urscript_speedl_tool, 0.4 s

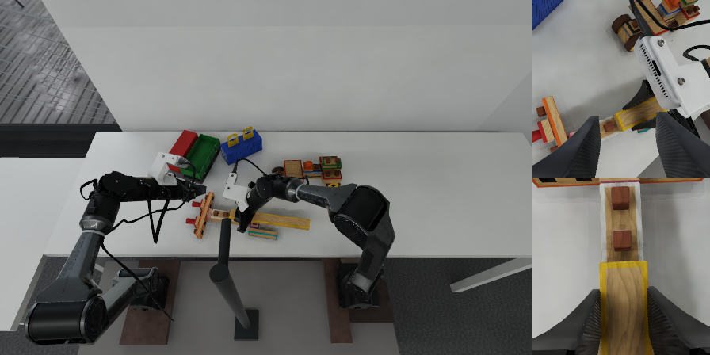R -82 815 387, -44 90 5, 16 3 99, 31. L -192 666 393, 65 65 40, 75 -46 -48, 38. Camera 889, 0 84 54, 100 0 0

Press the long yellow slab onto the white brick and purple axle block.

speedl(in_tool([-0.013, -0.012, 0.021, 0.00, 0.00, -0.01]), a=5) # right
rq_move(255) # right
speedl(in_tool([0.001, 0.001, 0.000, 0.00, 0.00, 0.00]), a=5) # left
rq_move(149) # left
